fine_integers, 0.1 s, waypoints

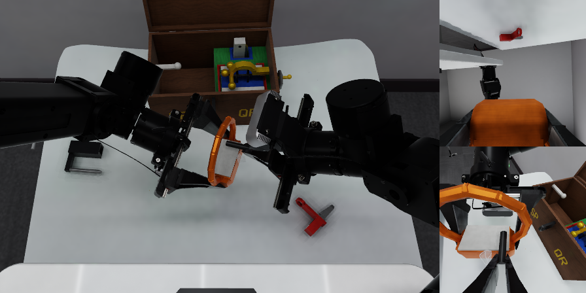R 238 -55 179, 33 77 -54, 93 -35 7, 8. L 230 -16 154, -31 -87 -38, 94 -35 4, 72. Camera 5 2 691, 43 -2 -90, -5 -100 0
23827,-5485,17926,-19452,-13972,-11147,781,23020,-1649,15446,17976,12087,-11726,7203

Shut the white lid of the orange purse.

23726,-5792,17251,-19740,-13909,-11046,1560,23056,-1802,15678,17906,11970,-11894,6138
